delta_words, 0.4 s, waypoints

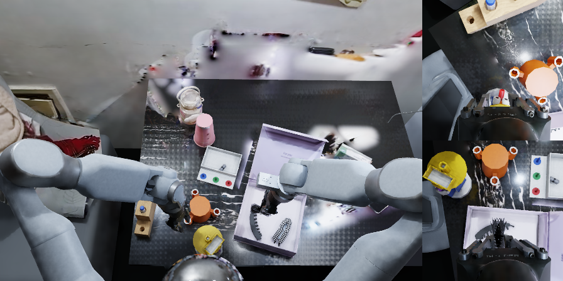R 186 1191 404, -19 98 4, 19 0 98, 19. L -73 1220 352, 16 98 -9, 48 0 88, 35. Camera 1344, 1 87 49, 100 -1 0

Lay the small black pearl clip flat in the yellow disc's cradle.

R left 78 up 24 near 52 ccw 29 close 19 L right 0 open 1
